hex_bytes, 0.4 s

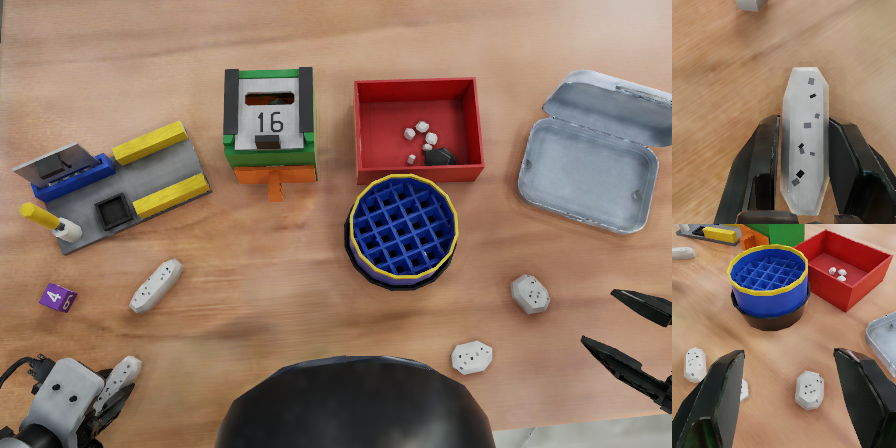R 251 532 45, -72 40 56, 64 9 76, 49. L -252 683 -13, 35 77 53, 84 0 -55, 24. Camera 689, 0 97 25, 100 0 0

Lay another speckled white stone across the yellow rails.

8008008008008008006248A88187177E78057F0FF0
